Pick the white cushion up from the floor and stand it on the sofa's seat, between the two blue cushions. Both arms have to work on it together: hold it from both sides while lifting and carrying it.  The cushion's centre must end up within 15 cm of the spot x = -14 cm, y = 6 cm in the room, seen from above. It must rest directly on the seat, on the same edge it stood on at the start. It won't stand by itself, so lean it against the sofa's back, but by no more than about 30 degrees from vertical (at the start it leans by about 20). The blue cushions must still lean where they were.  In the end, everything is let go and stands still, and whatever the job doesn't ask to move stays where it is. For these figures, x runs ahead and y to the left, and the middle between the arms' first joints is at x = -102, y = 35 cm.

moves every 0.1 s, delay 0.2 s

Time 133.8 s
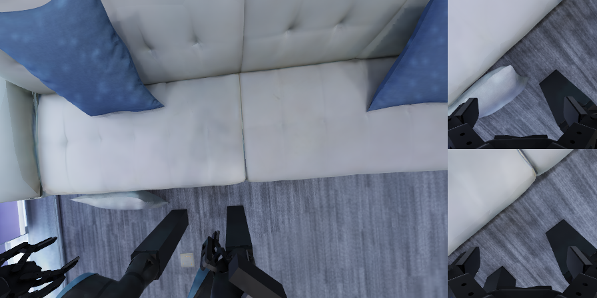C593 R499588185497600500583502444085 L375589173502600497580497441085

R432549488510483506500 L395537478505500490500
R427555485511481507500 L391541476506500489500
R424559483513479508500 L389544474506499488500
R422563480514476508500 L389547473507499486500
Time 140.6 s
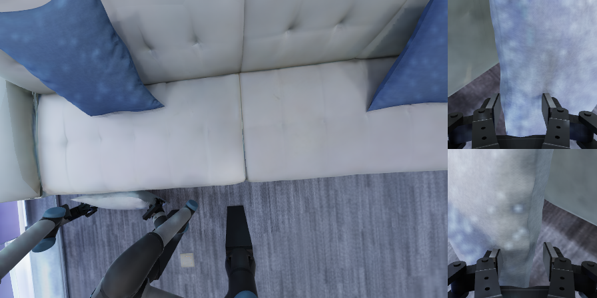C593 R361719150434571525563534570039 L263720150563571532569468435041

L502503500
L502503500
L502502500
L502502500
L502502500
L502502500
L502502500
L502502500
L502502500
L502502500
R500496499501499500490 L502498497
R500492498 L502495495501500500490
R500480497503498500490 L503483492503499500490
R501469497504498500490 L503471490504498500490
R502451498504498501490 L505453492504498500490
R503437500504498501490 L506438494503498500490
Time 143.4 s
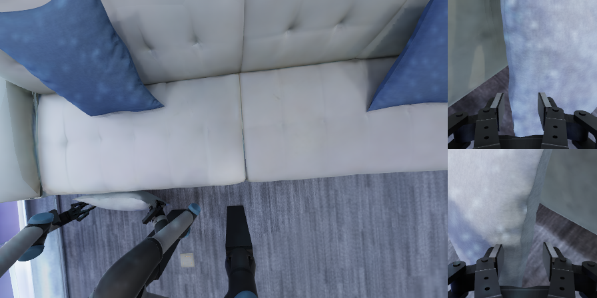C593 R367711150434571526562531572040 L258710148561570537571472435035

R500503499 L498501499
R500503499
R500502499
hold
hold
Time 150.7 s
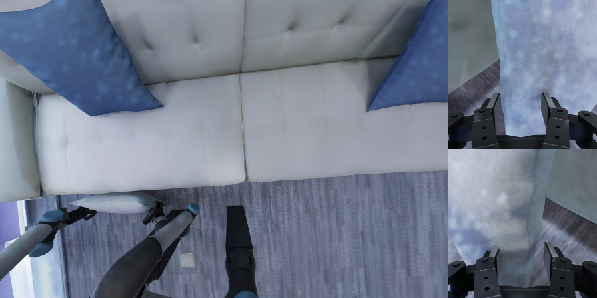C593 R365713147433570524561534572040 L266714146563570533569468435041

R507432507 L511431502500499499490
R509428508501499501490 L513427504
R512426510 L515424505500499499490
R514425510501498501490 L517423507
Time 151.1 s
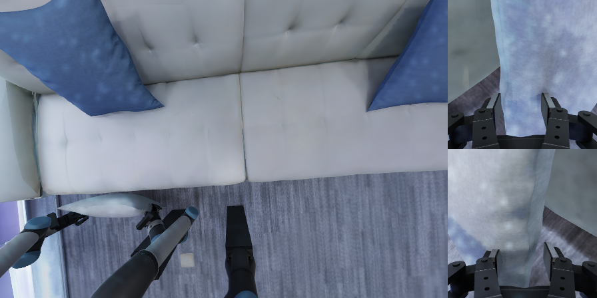C593 R366699148433570523560533573040 L267700146563570534570469435040

R516425511 L519423508
R518425512 L521424509500499500490
R520426512 L523424510
R521427513 L525425511
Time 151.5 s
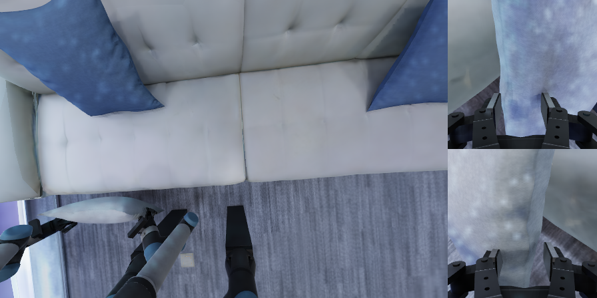C593 R369681151432570523559533574040 L270682147563570535570468436040

R523428513 L527426512
R525428514 L529426513
R527429515 L530427514500499500490
R528430517500499500490 L532428515
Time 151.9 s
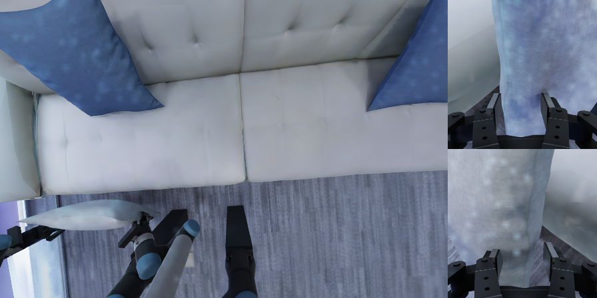C593 R374663154432570523559533574040 L275665150562570535571469437040

R530431518 L534430517
R532433519 L535431518
R534435521 L538433521
R536436522 L540434522
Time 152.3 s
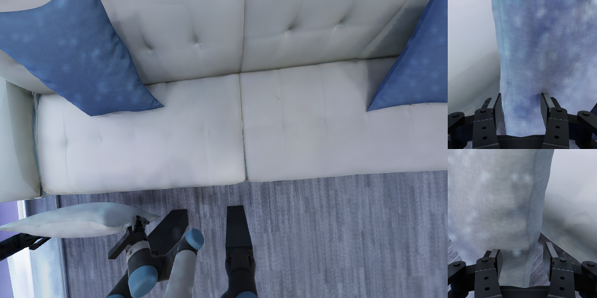C593 R381646158432570523558533574039 L282648153562570536571469437040

R536441523 L540439523
R536446523 L540444523
R531458519 L535456520
R525468515 L529466516
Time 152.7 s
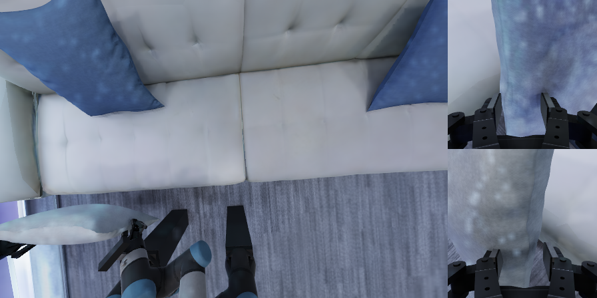C593 R389631164432570522558533574039 L290632158562570536571469437040

R517479510 L521478511
R510488506 L514486507
R505494503 L509492504
R502497501 L506495502
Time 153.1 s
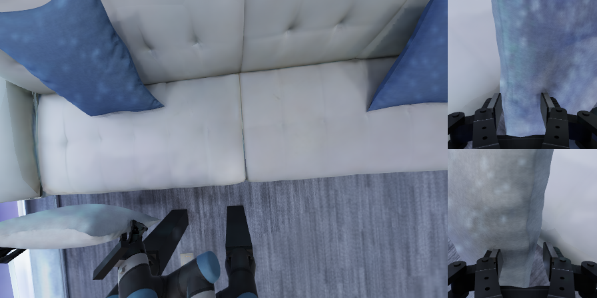C593 R396623168432570522558533574039 L297624162562570536572469437040

L505497501
L504498501
L504498501
L503498501
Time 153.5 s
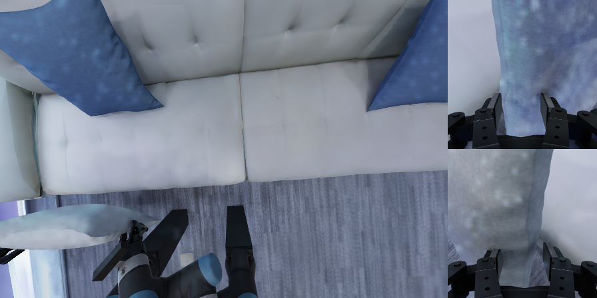C593 R397621168432570523558533574039 L298622163562570536572469437039

R503496502 L508494504
R507491505 L513490507
R519482513 L525480515
R530473520 L536472521
R548465531 L554464533
R563460540 L569458542
R577462548501499500490 L583460550501500499490
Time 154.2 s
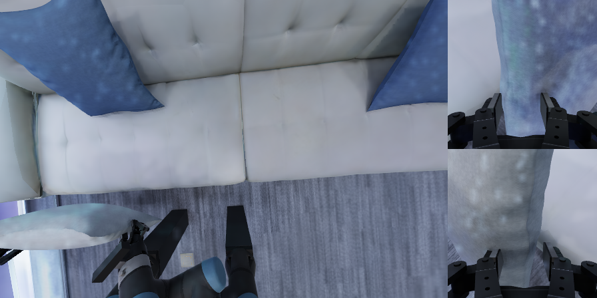C593 R401617172432570523558533574039 L302619166562570536572469437039

R586465554 L593463555
R592470558502499501490 L599469559503500499490
R596475560503500501490 L603475561503500499490
R598481561504500501490 L605481562504500499490
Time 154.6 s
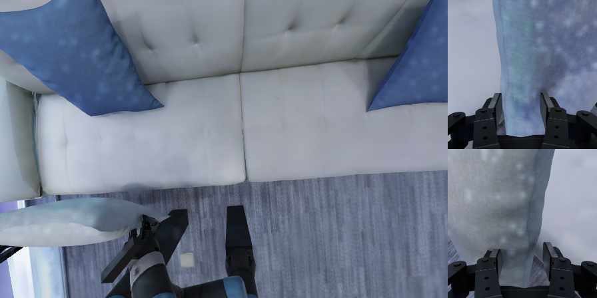C593 R419609183432570523558532574039 L319610178561570536572469438039

R599485562504501501490 L606485562504501499490
R599488563504501501490 L607489563504501499490
R598491564504501501490 L607491563504501499490
R598493565505501501490 L607494564505501499490
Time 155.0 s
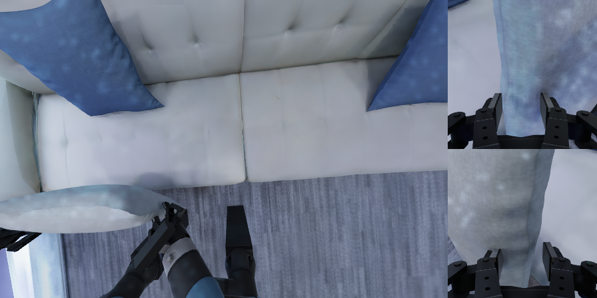C593 R442605198433570525559530575038 L343605193561569538572471437039

R598495566505501501490 L606495564505501499490
R597497567505501501490 L606497565505501499490
R597498569505501500490 L606498566505501499490
R596499570504501500490 L605499567505501499490
